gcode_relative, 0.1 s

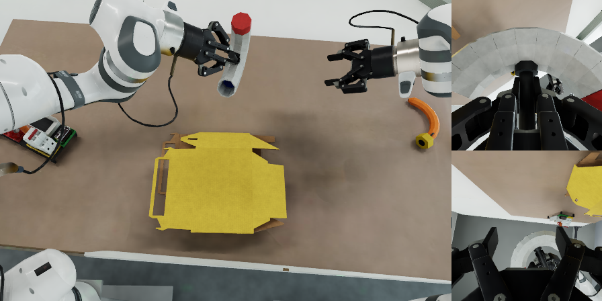R 618 -241 223, 16 84 -52, -99 12 -13, 73. L 597 13 272, 21 -79 -58, 82 -18 54, 17. Camera 8 1 965, 43 2 -90, 7 -100 2

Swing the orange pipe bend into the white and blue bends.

T1 G91 G1 X-2.4 Y-12.2 Z-4.3 A-2.0 B-0.4 C0.7 S74.0
T2 G91 G1 X0.0 Y0.0 Z0.0 A0.0 B0.0 C0.0 S0.0
